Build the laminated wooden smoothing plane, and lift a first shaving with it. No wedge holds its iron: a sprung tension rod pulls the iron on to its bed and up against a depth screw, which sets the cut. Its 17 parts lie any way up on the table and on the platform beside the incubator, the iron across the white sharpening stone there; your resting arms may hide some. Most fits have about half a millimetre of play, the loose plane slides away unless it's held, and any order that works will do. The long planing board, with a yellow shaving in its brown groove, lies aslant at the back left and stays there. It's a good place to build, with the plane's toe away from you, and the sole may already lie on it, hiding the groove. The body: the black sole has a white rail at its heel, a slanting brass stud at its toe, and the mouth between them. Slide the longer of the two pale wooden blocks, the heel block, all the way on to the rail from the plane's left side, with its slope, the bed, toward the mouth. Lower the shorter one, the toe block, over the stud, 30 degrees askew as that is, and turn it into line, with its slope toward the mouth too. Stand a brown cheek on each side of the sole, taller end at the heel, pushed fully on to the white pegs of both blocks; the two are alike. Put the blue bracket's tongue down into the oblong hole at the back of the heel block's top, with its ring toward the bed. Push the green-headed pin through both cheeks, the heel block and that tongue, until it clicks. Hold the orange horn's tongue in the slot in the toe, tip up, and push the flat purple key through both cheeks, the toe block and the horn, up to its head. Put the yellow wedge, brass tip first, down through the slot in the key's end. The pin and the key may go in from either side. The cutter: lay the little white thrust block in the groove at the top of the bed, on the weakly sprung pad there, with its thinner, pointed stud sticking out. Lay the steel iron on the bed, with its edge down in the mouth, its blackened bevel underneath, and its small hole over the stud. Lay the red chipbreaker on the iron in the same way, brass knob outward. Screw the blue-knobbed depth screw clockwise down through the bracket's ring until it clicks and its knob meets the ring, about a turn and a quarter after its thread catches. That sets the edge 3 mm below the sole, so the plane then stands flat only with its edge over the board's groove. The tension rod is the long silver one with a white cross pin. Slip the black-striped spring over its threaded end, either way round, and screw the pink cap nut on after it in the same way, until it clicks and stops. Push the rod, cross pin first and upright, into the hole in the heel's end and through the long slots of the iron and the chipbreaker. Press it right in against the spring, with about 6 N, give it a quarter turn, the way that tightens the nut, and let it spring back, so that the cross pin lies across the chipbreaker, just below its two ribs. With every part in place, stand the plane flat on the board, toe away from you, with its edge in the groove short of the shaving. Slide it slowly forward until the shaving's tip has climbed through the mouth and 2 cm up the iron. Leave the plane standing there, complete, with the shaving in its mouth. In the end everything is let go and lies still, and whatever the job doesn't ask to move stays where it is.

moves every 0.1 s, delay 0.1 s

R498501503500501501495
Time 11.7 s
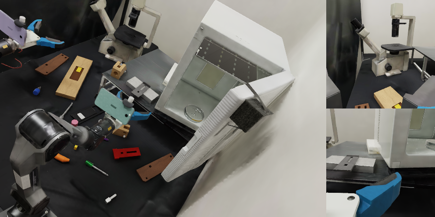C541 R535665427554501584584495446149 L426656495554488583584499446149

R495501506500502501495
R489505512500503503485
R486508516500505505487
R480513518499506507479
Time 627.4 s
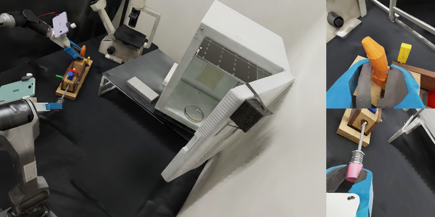C541 R454701421543547577576435498026 L457692513580551531535502406023

L499496503
L499496502
L499496502
L499496502
L499497502
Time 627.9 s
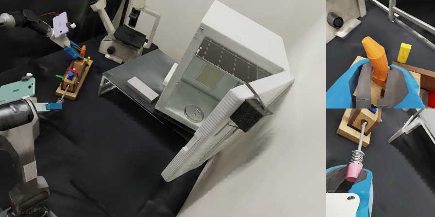C541 R454701421543547577576435498026 L457692513580551531535502406023

L499497502
L499497502
L500497502
L500497501
L500498501
L500498501
L500498501
L500498501
L500498501
L500498501
L500498501
hold
L500498500
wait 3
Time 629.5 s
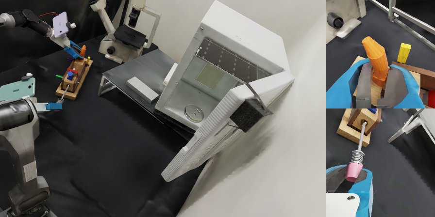C541 R454701421543547577575434498026 L457692514580551531535502406022

hold
R500500501
hold
R499500502
R499501503
R499501504
R499500505
R500499507
R500499507
R500499507
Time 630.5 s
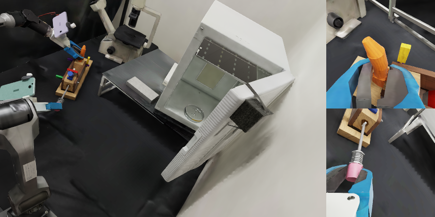C541 R454701422543547577575434498026 L457692514580551531535502406022

R499499507
R500499508
R500499508
R500499509
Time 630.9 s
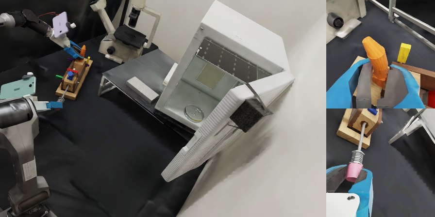C541 R454701424543548577575434498026 L457692514580551531535502406022

R500498509
R500499510
R500498510
R500499510
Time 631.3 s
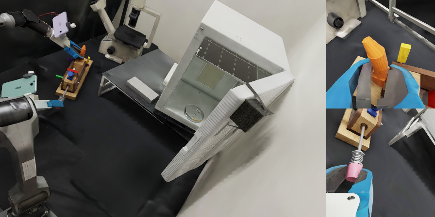C541 R454701426543548577575434498026 L457692514580551531535502406022

R500499510
R500499510
R500498510
R500498510
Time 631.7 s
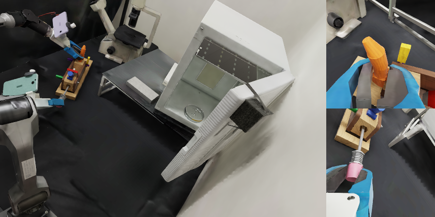C541 R454701428543548577575434498026 L457692514580551531535502406022

R499498510
R499499511
R499498512 L501500498
R500500500500500500490 L502501496
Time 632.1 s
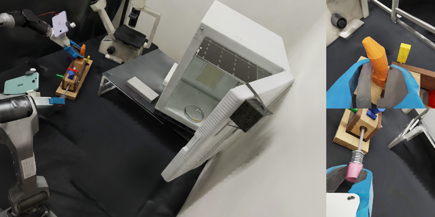C541 R454701430544547576575434498026 L456692515580550533537503407022

R500500500 L503501495
L504501494
L503501494
L503501494
R500500500 L503501495
R501500499501498500490 L503501495
R502500498501497501490 L503502495
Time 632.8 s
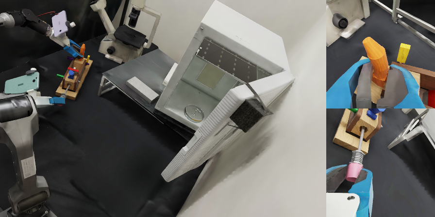C541 R455701430543547577575433499026 L456691515580550533537503407022

R502499498502497502490 L502502496
R502499499502497502490 L502502496
R502499500502497502490 L502502496
R502498500 L502502497
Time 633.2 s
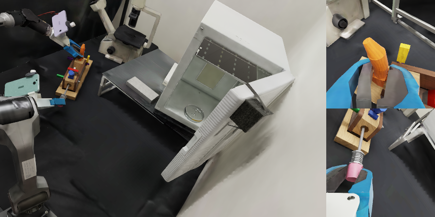C541 R455701429540546579575433501026 L456691515580550533536503407022

R501498500 L502502498
R501498501 L502501498
L502501498
L501501499
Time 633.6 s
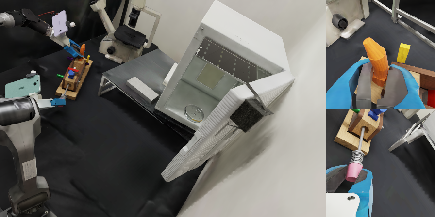C541 R455701430539546580575434502026 L456691515580550533536503407022

L501501499
L501501499
L501501499
L501501499
L501501499
L501501499
L501501499
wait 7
R500500501
R500500502
R500500502
R499500503501500500490
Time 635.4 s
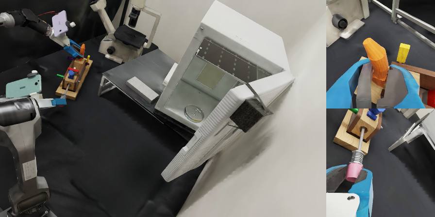C541 R456701430539546580576435501026 L456691515580550533536503407022

R498500504
R498500505
R499500505
R499500506
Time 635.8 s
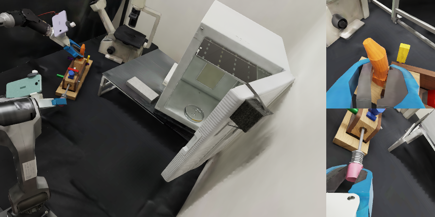C541 R456701430539546580576435501026 L456691515580550533536503407022

R498500507
R498500508
R498500509
R498499510
R498499511
R497499512
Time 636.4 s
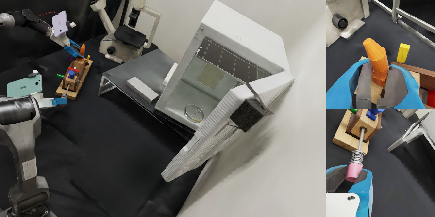C541 R456701431539546580576435500026 L456691516580550533537503407022

R497498512 L501500498
R496498512 L501500497
R496498513 L501501497
R496498513 L501501496
